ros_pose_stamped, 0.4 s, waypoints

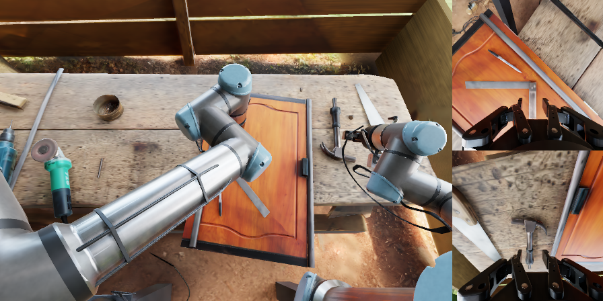R 554 -459 137, 49 -8 -87, 16 99 0, 49. L 532 -27 139, 0 0 -100, 82 57 0, 49. Camera 173 1 820, 44 -2 -90, -1 -100 1
right_pose: {position: {x: 0.5539, y: -0.4594, z: 0.1374}, orientation: {x: 0.077, y: 0.963, z: -0.019, w: 0.258}}
right_gripper: {position: 0.0488}
left_pose: {position: {x: 0.5315, y: -0.0267, z: 0.1386}, orientation: {x: 0.463, y: 0.886, z: 0.003, w: 0.000}}
left_gripper: {position: 0.0485}

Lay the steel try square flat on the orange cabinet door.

right_pose: {position: {x: 0.5541, y: -0.4595, z: 0.1375}, orientation: {x: 0.077, y: 0.963, z: -0.019, w: 0.259}}
right_gripper: {position: 0.0485}
left_pose: {position: {x: 0.5238, y: -0.0222, z: 0.1672}, orientation: {x: 0.463, y: 0.886, z: 0.002, w: 0.001}}
left_gripper: {position: 0.0492}
